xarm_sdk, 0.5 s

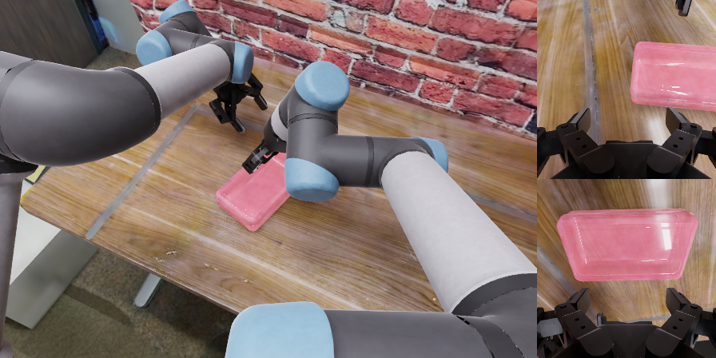R 579 194 149, 12 39 -91, -95 30 1, 85. L 710 284 98, -12 -69 -72, -98 18 0, 84. Camera 120 -20 793, 52 23 -82, 41 -91 0
right.set_servo_cartesian([579.3, 194.0, 148.6, 179.6, 24.2, -107.7])
right.set_gripper_position(850)
left.set_servo_cartesian([709.8, 283.9, 98.1, 179.9, -44.3, -100.1])
left.set_gripper_position(845)

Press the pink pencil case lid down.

right.set_servo_cartesian([579.7, 194.1, 150.3, 179.8, 24.4, -107.6])
left.set_servo_cartesian([710.4, 284.5, 97.1, 180.0, -44.2, -100.1])
left.set_gripper_position(847)
